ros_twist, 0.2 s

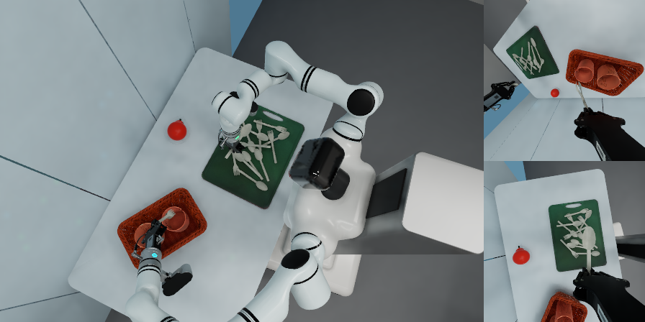R 308 -74 261, 0 0 -100, -98 20 0, 9. L 428 262 305, 43 -56 -71, 43 82 -38, 3. Camera 138 242 1312, 11 -26 -96, -92 -39 0

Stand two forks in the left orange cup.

right_twist: {linear: {x: 0.000, y: 0.000, z: 0.000}, angular: {x: 0.00, y: 0.00, z: 0.00}}
right_gripper: {position: 0.000}
left_twist: {linear: {x: 0.051, y: 0.119, z: -0.001}, angular: {x: 0.27, y: -0.12, z: 0.00}}
left_gripper: {position: 0.000}
